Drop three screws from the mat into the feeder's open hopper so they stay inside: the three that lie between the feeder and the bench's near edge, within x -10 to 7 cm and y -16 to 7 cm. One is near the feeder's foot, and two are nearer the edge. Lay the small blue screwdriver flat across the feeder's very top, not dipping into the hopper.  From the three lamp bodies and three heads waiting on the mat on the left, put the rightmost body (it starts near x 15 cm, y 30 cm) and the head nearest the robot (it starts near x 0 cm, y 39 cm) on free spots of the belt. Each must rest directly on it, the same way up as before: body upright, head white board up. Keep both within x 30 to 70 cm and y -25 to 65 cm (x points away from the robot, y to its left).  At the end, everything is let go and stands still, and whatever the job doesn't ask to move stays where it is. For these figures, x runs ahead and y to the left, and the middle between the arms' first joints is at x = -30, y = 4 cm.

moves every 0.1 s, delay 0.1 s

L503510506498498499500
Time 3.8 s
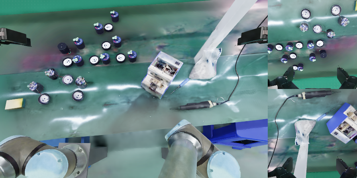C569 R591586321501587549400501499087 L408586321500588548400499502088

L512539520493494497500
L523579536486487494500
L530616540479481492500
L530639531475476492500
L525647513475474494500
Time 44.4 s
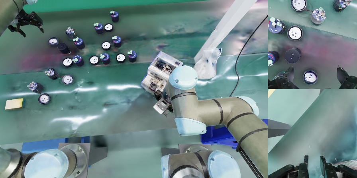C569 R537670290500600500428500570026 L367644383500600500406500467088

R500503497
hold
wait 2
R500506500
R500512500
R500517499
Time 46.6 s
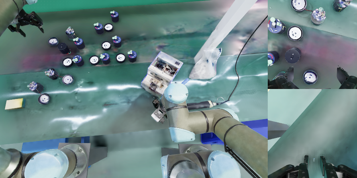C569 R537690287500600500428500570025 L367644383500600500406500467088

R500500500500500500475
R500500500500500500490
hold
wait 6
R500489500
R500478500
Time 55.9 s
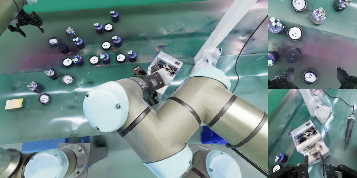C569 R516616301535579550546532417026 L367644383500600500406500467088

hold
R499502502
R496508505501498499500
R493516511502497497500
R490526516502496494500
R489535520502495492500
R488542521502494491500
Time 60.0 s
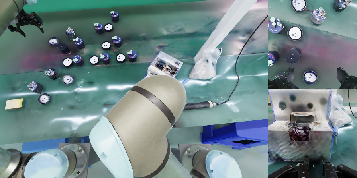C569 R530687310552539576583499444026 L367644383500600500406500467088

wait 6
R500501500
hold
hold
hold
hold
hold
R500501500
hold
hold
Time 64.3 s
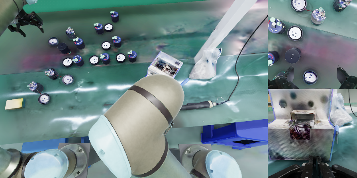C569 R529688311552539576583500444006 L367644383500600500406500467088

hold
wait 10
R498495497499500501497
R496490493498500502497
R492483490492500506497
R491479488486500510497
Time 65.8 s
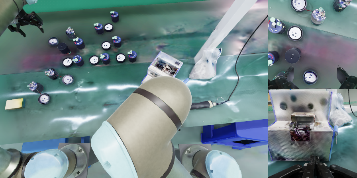C569 R528686309551542575583500444003 L367644383500600500406500467088

R489470489482500513497
R489464490482500513497
R490460497482500513497
R492459503482500513497
R495460511482500513497
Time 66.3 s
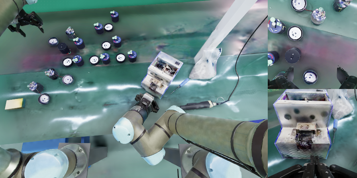C569 R524671305541569559583500444003 L367644383500600500406500467088

R498461515482500513497
R501464521482500513497
R503465524482500513497
R506469528482500512497
R507470529482500512498
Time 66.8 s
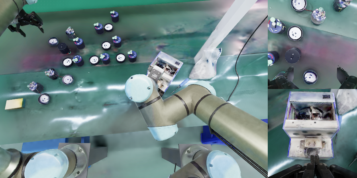C569 R523655314524590535583500444003 L367644383500600500406500467088

R509474531482501513498
R509474531482501513498
R511477533482500513498
R512478533482500512498
R508487521489500508498
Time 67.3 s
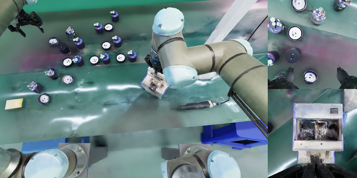C569 R528643328505600507583500444003 L367644383500600500406500467088

R503495509495500503498
hold
hold
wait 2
R503500505
R506501510
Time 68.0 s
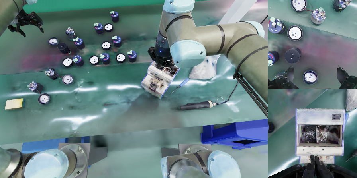C569 R529640332500600500583500444002 L367644383500600500406500467088

R509502514
R507502512
R507503512
R507505512
R508506513
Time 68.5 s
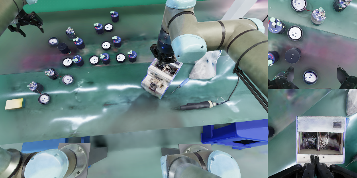C569 R532641337500600500583500444002 L367644383500600500406500467088

R507508512
R506510511
R506511510
R505513508
R504515506
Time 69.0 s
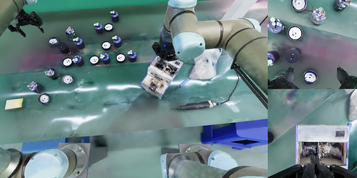C569 R535645342500600500583500444002 L367644383500600500406500467088

R503516505
R503510503
R502511501
R501513500
R501518501
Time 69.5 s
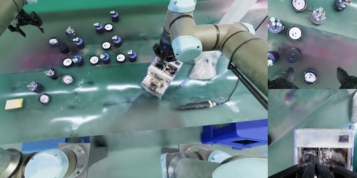C569 R536651344500600500583500444002 L367644383500600500406500467088

R501515501
R501509501500500500524
R501504500500500500524
R501501500500500500523
R501501499500500500511
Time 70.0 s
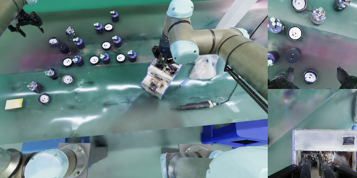C569 R536655344500600500583500444021 L367644383500600500406500467088

R501490499
R501479499
R510463497502504502506
R519456495503508504506
R531455491505511506505
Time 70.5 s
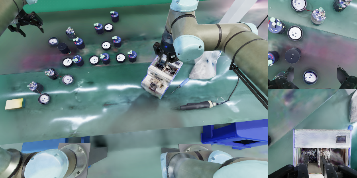C569 R538647343499600501581501442029 L367644383500600500406500467088

R536460489505510505500
R541466487505510505500
R542469486504510505500
R544470486504510505500
R544470486504510505500
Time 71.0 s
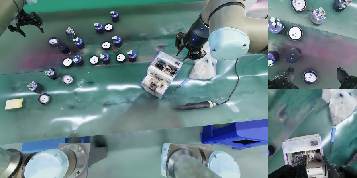C569 R555629338492599509570512430032 L367644383500600500406500467088

R527481491503506503500
R511492496502503502500
hold
hold
hold
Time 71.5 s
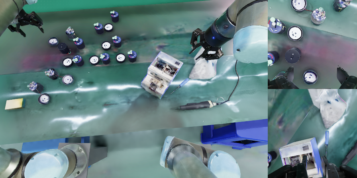C569 R564623335489598513564518425032 L367644383500600500406500467088

hold
R502507501
R507523504
R514546507
R519567506501500501500
R521579501501500502500
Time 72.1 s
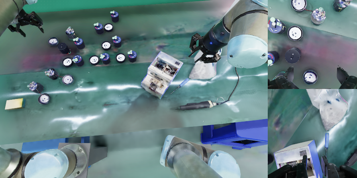C569 R568634337489598514564518426032 L367644383500600500406500467088

R520582493502500502500
R517577487
R512567483502501502500
R508552483
R504533487
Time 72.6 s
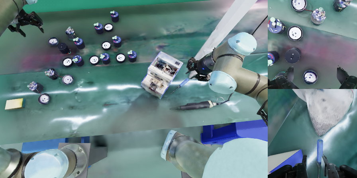C569 R575668333486598517563522426032 L367644383500600500406500467088

R502514494
R500504499
hold
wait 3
R499506500
R498511501499500499500
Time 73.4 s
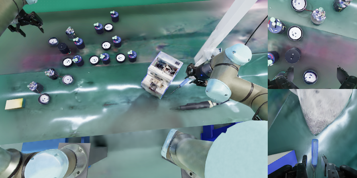C569 R576674331485597517563522426032 L367644383500600500406500467088

R497516500
R498516500498501499500
R498517500
R498517501499501499500
R498515500499501498500
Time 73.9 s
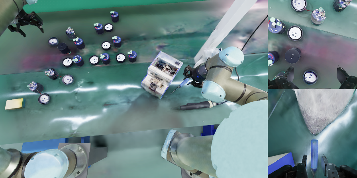C569 R575681331487598515563520425032 L367644383500600500406500467088

R498514501
R498515502
R499515502
R499511501
R499507500
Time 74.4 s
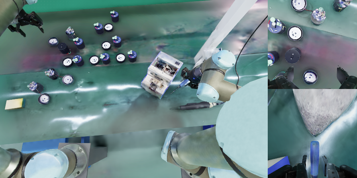C569 R574687332488598515562519424032 L367644383500600500406500467088

R499504500500500500468
R500502500500500500468
R501500500500500500470
R501500500500500500479
R500500500500500500479
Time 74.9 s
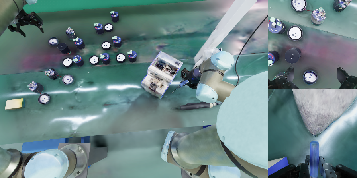C569 R574689332488598515562519424021 L367644383500600500406500467088

R500500500500500500479
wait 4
R501489499
R502478497
R507460494
R510450491
R511442491
R509442492
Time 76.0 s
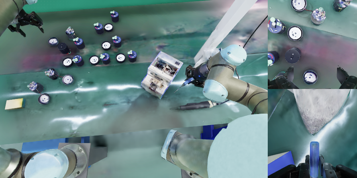C569 R576674329488598515562519424021 L367644383500600500406500467087

R502442498
R496442502
R486445510499508500490
R480448514497516500490
R470455520496522500490
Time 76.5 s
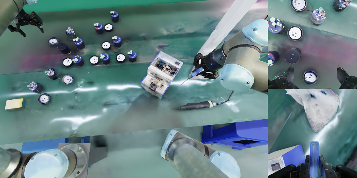C569 R575648330489598515558518421021 L367644383500600500406500467087

R466459523496522500490
R461465525497522500490
R461467526497522500490
R474481517498514500490
R490492507499506500490
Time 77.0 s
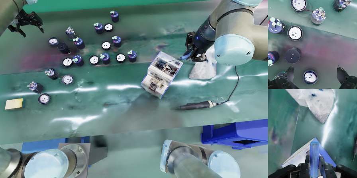C569 R559631340493599512527514405021 L367644383500600500406500467087

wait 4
R499501500499501500490
R499503501499505500490
R498506502498510500490
R498508504497515500490
R497512504496519501490
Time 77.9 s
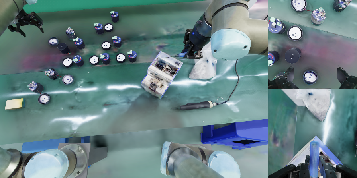C569 R557631342495599511517512402021 L367644383500600500406500467087

R497513505496522501490
R496515505496524500490
R495517505495525500490
R495516506495526499490
R495515506496526499490
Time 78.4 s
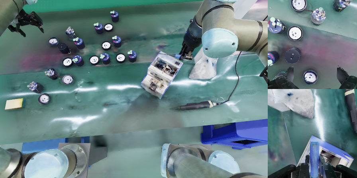C569 R556638343497600505481504402021 L367644383500600500406500467087

R495515505497524499490
R496514504497522499490
R497512503497518499490
R497509502498514499490
R498505502499508499490
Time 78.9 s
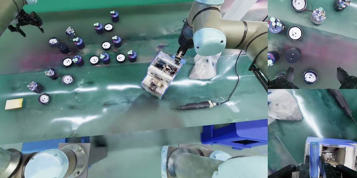C569 R554645345500600500448500415021 L367644383500600500406500467087

R499502502500504500490
hold
hold
hold
hold
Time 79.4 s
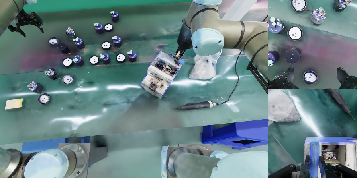C569 R554646345500600500443500417021 L367644383500600500406500467087

R500502500
R500505500
R500509499
R500510499
R500511500
R500510500
R500508500
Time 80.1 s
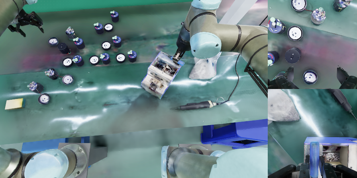C569 R554649345500600500443500418021 L367644383500600500406500467087

R500506499
R500504500500500500519
R500503500500500500519
R500501500500500500519
R500500499500500500510
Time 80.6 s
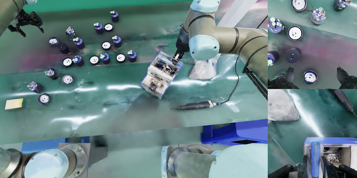C569 R554651346500600500443500418035 L367644383500600500406500467087

R500489499
R500478499
R496459498500500500540
R493449495500500500540
R483445488500500500540
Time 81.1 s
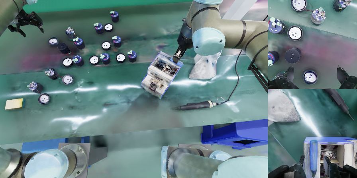C569 R553642345500600500443500418047 L367644383500600500406500467087

R478449482500500500534
R469456476500499500522
R466460473500499500510
R476477482
R490489493
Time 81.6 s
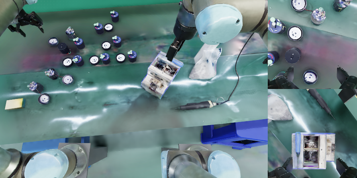C569 R541621335500600499444499417087 L367644383500600500406500467087

hold
hold
hold
hold
hold
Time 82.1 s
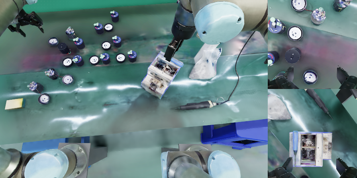C569 R540620334500600500444499417087 L367644383500600500406500467087

hold
hold
hold
hold
hold
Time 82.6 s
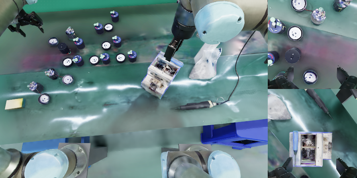C569 R540620334500600500444499417087 L367644383500600500406500467087

hold
hold
hold
hold
hold
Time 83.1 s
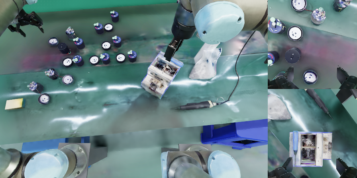C569 R540620334500600500444499417087 L367644383500600500406500467087

done
